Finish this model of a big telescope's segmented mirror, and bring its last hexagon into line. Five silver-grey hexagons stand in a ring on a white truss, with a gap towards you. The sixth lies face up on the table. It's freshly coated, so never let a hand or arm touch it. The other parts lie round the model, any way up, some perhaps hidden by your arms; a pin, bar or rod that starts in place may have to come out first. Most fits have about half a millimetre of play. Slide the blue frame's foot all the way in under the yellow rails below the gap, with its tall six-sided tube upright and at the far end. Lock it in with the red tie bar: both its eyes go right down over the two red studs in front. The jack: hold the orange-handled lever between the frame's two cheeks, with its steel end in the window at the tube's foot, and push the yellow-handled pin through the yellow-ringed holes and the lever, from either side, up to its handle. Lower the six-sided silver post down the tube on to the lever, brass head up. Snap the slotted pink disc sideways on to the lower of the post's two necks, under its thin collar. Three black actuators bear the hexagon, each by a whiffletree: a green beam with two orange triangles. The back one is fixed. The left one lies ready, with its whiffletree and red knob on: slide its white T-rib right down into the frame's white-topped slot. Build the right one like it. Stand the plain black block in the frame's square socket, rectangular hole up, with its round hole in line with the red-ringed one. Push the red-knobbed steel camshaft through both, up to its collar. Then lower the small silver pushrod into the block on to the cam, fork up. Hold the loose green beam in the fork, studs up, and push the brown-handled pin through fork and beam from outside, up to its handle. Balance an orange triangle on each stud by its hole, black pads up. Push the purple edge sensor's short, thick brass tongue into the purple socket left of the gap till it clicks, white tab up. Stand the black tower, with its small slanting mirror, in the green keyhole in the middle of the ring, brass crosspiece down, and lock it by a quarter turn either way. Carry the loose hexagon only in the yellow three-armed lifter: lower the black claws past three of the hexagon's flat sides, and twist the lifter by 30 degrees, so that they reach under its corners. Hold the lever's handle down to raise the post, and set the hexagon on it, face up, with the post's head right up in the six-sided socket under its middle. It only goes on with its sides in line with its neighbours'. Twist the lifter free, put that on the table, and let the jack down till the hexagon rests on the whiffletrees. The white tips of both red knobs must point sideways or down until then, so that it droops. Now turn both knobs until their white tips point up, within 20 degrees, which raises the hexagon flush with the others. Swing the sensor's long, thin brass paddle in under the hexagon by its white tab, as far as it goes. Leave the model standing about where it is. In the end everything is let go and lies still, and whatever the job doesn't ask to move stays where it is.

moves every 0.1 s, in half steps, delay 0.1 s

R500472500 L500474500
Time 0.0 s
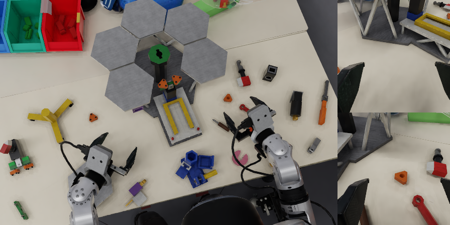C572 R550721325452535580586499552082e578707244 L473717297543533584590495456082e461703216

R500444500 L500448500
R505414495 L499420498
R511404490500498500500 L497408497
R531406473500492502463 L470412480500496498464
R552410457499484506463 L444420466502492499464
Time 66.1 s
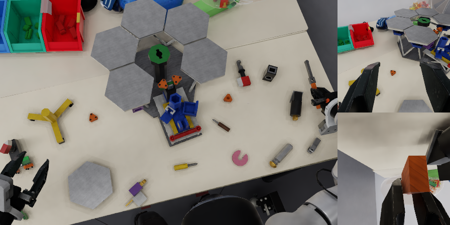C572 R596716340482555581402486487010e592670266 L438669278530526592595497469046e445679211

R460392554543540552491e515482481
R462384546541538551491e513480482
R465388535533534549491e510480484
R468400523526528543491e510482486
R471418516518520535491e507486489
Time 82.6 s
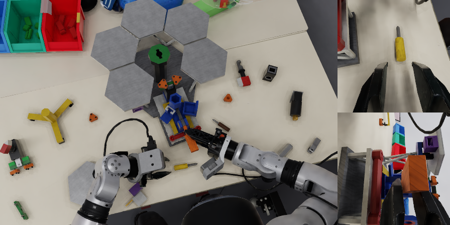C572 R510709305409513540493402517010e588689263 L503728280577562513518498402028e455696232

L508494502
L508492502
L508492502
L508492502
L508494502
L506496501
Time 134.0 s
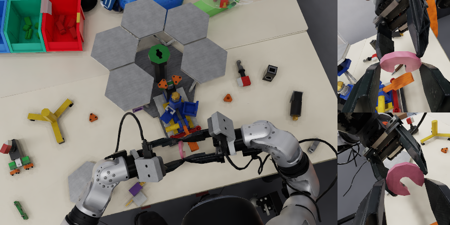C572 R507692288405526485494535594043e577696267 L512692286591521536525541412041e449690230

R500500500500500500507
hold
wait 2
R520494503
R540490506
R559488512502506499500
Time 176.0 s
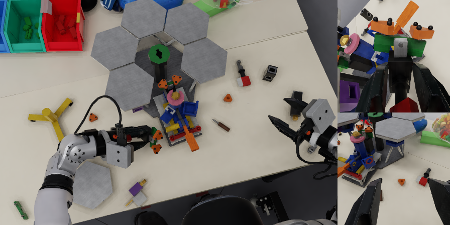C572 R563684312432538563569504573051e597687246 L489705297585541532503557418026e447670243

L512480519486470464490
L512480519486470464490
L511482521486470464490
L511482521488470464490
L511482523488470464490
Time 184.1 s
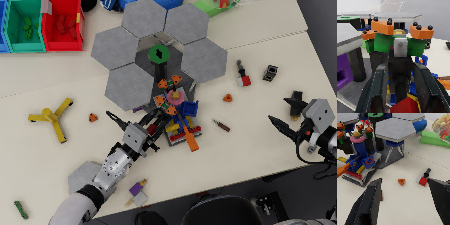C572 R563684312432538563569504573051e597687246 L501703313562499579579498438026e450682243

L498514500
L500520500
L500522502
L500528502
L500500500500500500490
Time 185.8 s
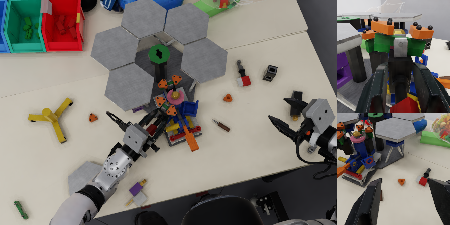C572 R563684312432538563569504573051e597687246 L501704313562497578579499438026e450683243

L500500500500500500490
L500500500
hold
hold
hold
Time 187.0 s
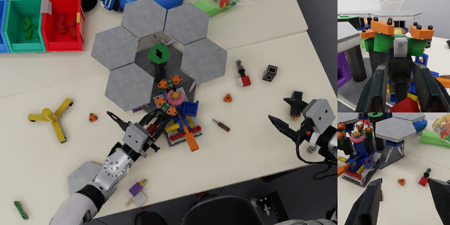C572 R563684312432538563569504573051e597687246 L501704313562498578578499438026e450683243

L500524502
L502528500
L500500500500500500490
hold
hold
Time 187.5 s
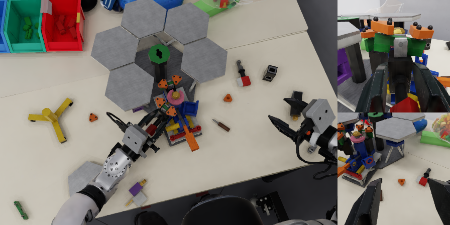C572 R563684312432538563569504573051e597687246 L501705312562498578578499438026e450684243

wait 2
L498500501
L500500502494498501490
L500502502
L500506500
L498514500
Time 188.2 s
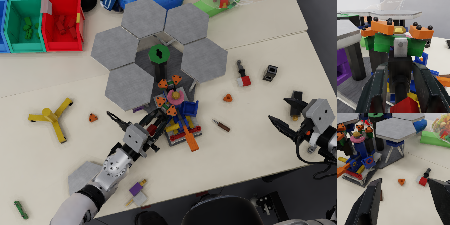C572 R563684312432538563569504573051e597687246 L501705313562499578578498438026e450683243

L498518500
L498524500
L500528500
L502528499
L500500500500500500490
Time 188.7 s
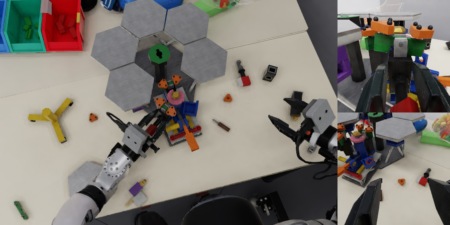C572 R563684312432538563569504573051e597687246 L501705313563496578578499437026e451684243

hold
hold
L498502501
L498504501
L500502500495498503490
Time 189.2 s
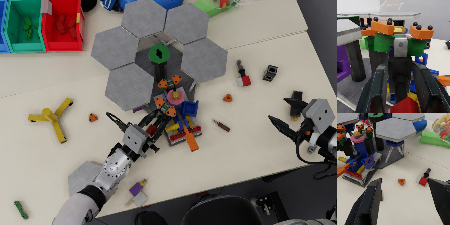C572 R563684312432538563569504573051e597687246 L501705313562496578578499437026e451684243

L502500500493496504490
L502504499493498504490
L500508498
L500512498
L500518498
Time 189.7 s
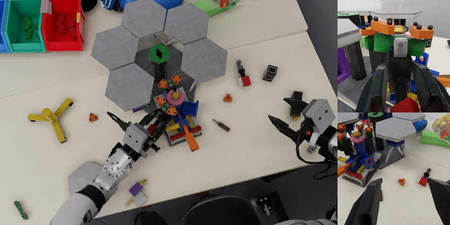C572 R563684312432538563569504573051e597687246 L501705313561500579579498439026e450683243

L503522497
L503528497
L503528497
L502530499495500503490
L500500500500500500490
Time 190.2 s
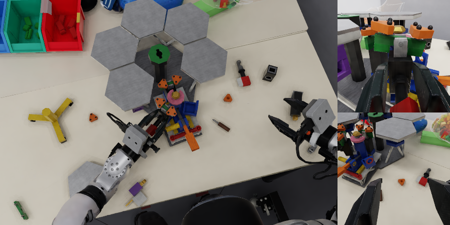C572 R563684312432538563569504573051e597687246 L501705313562496578578499438026e451684243

hold
hold
hold
hold
L500500500498500501490
L500500498493500504490
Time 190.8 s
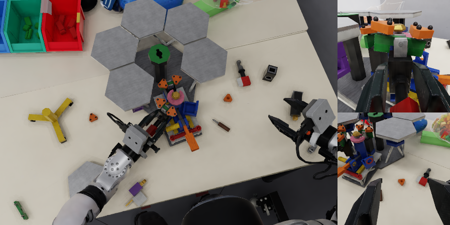C572 R563684312432538563569504573051e597687246 L501706313562497578578499438026e451684243

L502504499493500504490
L502508499493500502490
L500512498
L500516498
L500522498
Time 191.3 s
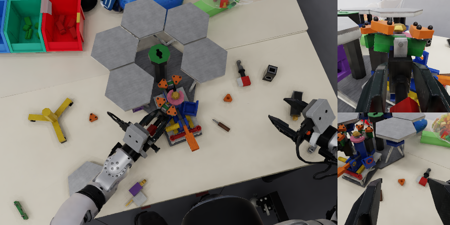C572 R563684312432538563569504573051e597687246 L501705313562500579579498438026e450683243

L503526497
L503528495
L500500500500500500490
hold
hold
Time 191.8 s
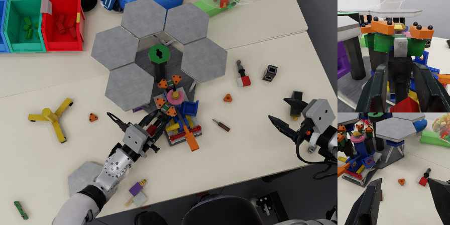C572 R563684312432538563569504573051e597687246 L501706313562499578578498438026e451684243

L498502501
L498502501
L499502498
L501502494
L501502494
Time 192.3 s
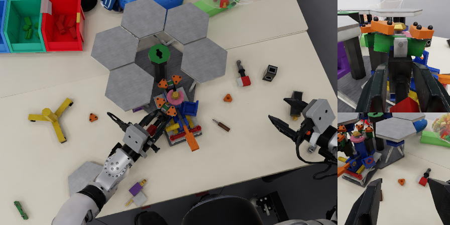C572 R563684312432538563569504573051e597687246 L501706313562499579579498438026e450684243

L501502496
L501502496
L501502496
L501502496
L501502496
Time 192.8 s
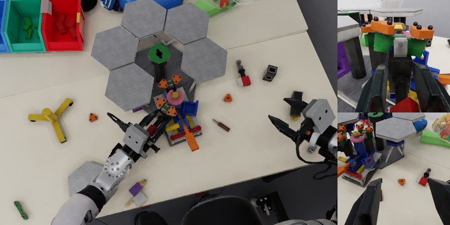C572 R563684312432538563569504573051e597687246 L501706313561499579579498439026e450684242

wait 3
L504502499
L506504499
L506504499
L506504499
L507502498
L507502498
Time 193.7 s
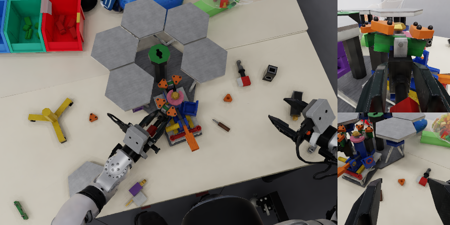C572 R563684312432538563569504573051e597687246 L501706313561499579579499439026e450684242

L507504498
L506504499
L504504499
L505502497
L505502497
L505502497
L504502499
L504500499
L504500499
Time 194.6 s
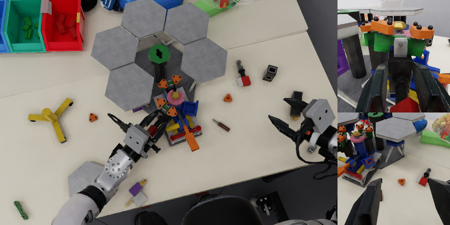C572 R563684312432538563569504573051e597687246 L501706313561500579579499439026e451684243

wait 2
L500502498
L500506498
L500510498
L500512498
L499512498
L498510500
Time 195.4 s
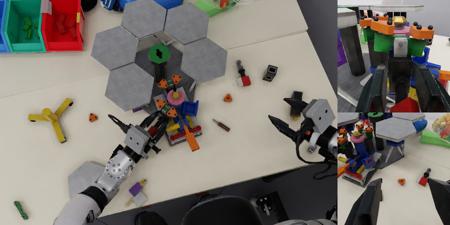C572 R563684312432538563569504573051e597687246 L501708312561499580580497439026e451686243

L498510500
L498512500
L500508500
L500508500
L500508498
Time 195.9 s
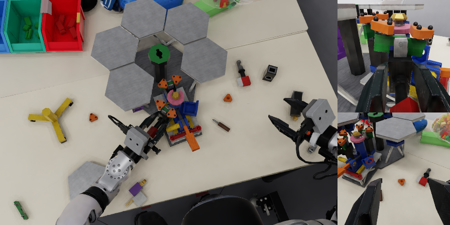C572 R563684312432538563569504573051e597687246 L501709313561498579579498439026e452687243

L500508498
L500508498
L500508498
L500506498
L500506498
L500506498
L500506498
L500506498
L500506500
L500506500
L498504500
L500504500
R505504512494514499489 L500504500500500500514
R511510521490528498489 L498502500500500500506
R512522528484536496494 L483502484
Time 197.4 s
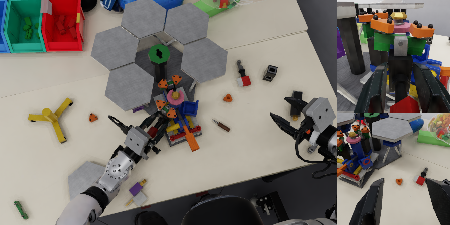C572 R565684314437539567574504567041e595688249 L501710313560499580580498440034e451686242

R511534530483538496500 L473494469503500497500
R512544534481538495500 L470486464505498495500
R512550534479538495500e472514538 L477468468510502492500
R512552536479538495500e479508528 L484456471513506489500
R507554537478536497500 L488452472512508486500
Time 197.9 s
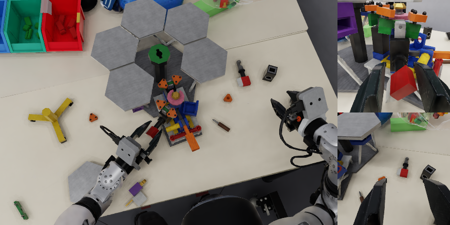C572 R570693322465550579593508537041e589692258 L496710304563499578578496437032e448684236

R504548536482532500500 L482438465515508481500
R502546535484530498500 L471426458516508475500
R502534525488522497500 L476432465516508477500
R501532523488522497500 L461432474516500475500
R502530525488522497500e493496513 L446434477517494473500
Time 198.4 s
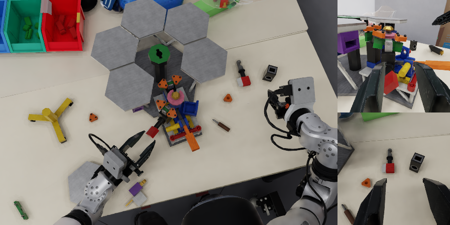C572 R572701327484559579599509514041e584693263 L491700295566486574573488433032e445680229

R497530528488522499500e498494510 L436436476517488471500
R501530531490524498500 L427446486513482472500
R498534534490526500500 L417454494508476475500
R499528531492524498500 L420462499507476481500
R504534534491526496500e485494519 L419472503499474485500
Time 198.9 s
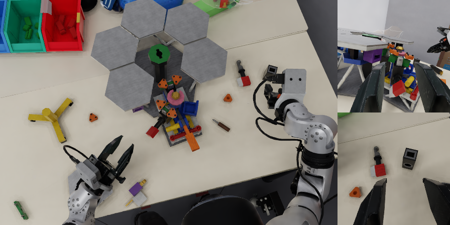C572 R573708332497565576600509496041e581693267 L477693293554474580577477441032e444677224

R505538538491528496500e482490522 L413478503493472488500
R504534536493524496500 L423484504492476490500
R502540542492526498500 L425488502483480494500
R503550548490528498500 L421492501476482498500
R501536537493520496500 L440488502483486502500
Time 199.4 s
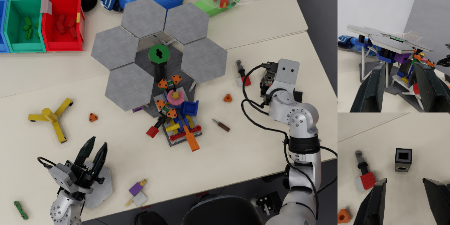C572 R574719340515572568596506473041e576692271 L460695292538488592584462460032e443671218

R502516519497510495500 L451476507485492504500
R496498507 L445472505479494511500
R490490508 L441480498468498513500
R488488507 L448468504471502516500
R488488507 L456462504474508521500
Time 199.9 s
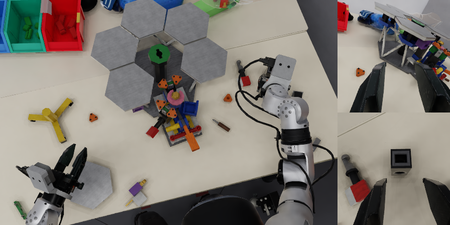C572 R575721341519573566595504469041e573691273 L450697289537515591586458472032e444663213

R490490506 L460460503476510523500
R495492505 L463458501477510525500
R498496501 L465452502481510528500
L467432510497506538500
L466428512508500543500
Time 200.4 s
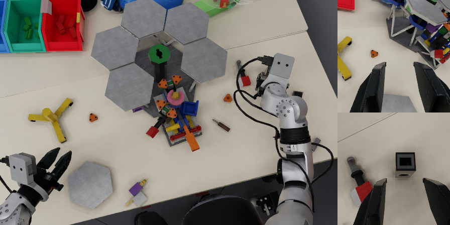C572 R574719341518571568595504470041e573691274 L442692287538540583591469473032e445660210

L480424505521490542500
L496424499530486538500
L517432488523490530500
L524444485515496524500
L525458483508500516500
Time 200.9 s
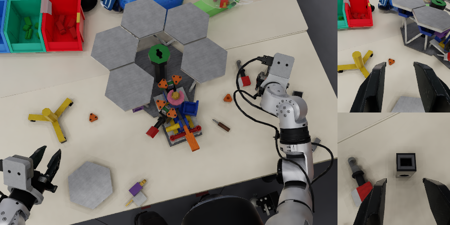C572 R574719341518571568595504470041e573691274 L442683284524538589597490478032e446665203

L518464486507500512500
L514468487506498510500
L511472490506498508500
L510474492506498508500
L508476492507500506500
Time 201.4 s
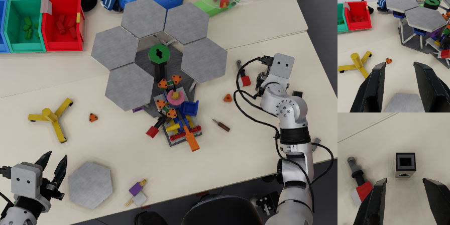C572 R574719341518571568595504470041e573691274 L446680281522539589597495478032e448667199

L508478492507500506500
L508478492507500506500
L505480497505498505500
L500482500505498503500
L497484503506500501500
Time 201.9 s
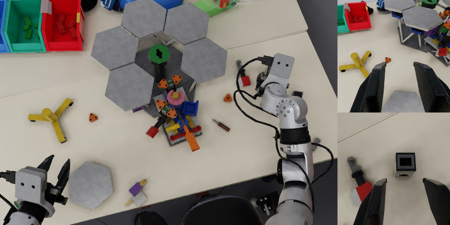C572 R574720341518571568595504470041e573691274 L447679279520540589598497479032e449667197

L497486503508500502500
L497486503508500502500
L499486504506500501500
L497490503
L500492502
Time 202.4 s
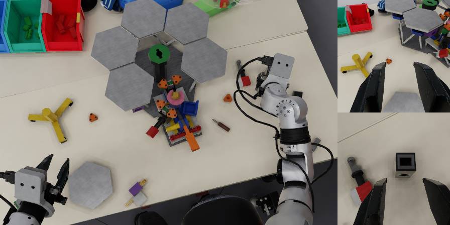C572 R574720341518572568595504470041e573691274 L447678279521539590598498479032e449667197

L500494500
L500496500
hold
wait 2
R490500498514502495500
R481502495529506491500
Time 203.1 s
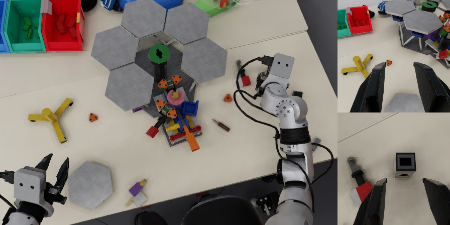C572 R574720341518571568595504470041e573693272 L447678280521538590598498479032e449667197

R490502500531504489500
R505496505527502492500
R513500507520500495500
R513504507515500496500
R511504505514498495500
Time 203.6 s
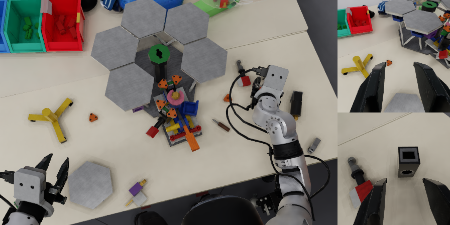C572 R574723341522558578595505469041e573698267 L447678280521538590598498479032e449667197

R511506505514498495500
R512506503511498497500
R509500504509500498500
R506500501
R506498501
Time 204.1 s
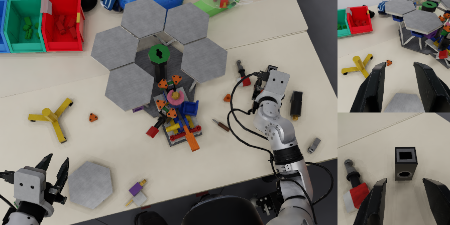C572 R575724342522552582595506471041e575700264 L447678280521538590598498479032e449667197

R504500501
R504500501
R504500501
hold
hold
hold
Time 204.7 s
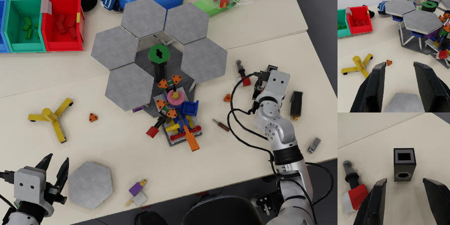C572 R575724342523552582595505471041e574700265 L447678280521538590598498479032e449667197

hold
R505508512
R507516522502500499500
R508518525
R506512516
R501512513
R499510512
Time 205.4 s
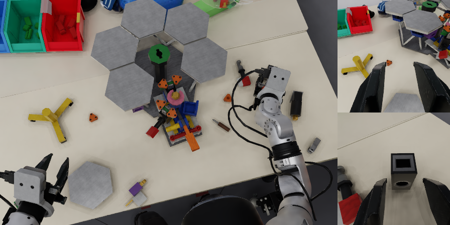C572 R577727345523551583595505470041e573698267 L447678280521538590598498479032e449667197

R501510515
R498508510
R498508510
R497508512
R499508514
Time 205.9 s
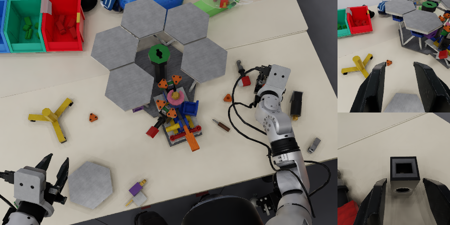C572 R578729348523551583595505470041e572697269 L447678280521538590598498479032e449667197

R498508510500498500460
R495506503500498500460
R494502501500498500474
R494502501500498500475
R494502501500498500475
